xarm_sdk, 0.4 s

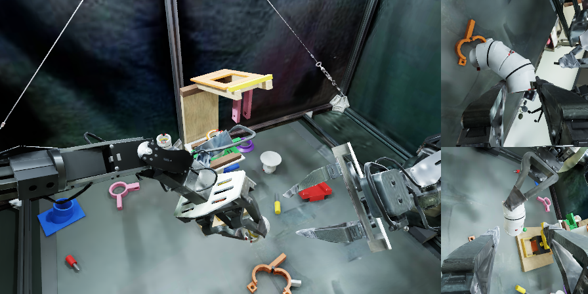R -26 -37 247, 38 79 -48, 83 -6 56, 51. L -4 27 207, -36 -64 -68, -53 -46 71, 35. Camera -225 189 633, 67 -32 -67, -42 -91 1
right.set_servo_cartesian([-26.1, -36.8, 246.9, 130.6, -42.8, 124.2])
right.set_gripper_position(633)
left.set_servo_cartesian([-4.3, 26.5, 207.2, 133.7, -10.1, -38.8])
left.set_gripper_position(432)

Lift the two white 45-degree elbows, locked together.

right.set_servo_cartesian([-29.8, -36.3, 239.7, 130.4, -41.6, 124.8])
right.set_gripper_position(643)
left.set_servo_cartesian([-18.2, 19.8, 225.1, 131.1, -10.6, -39.9])
left.set_gripper_position(0)
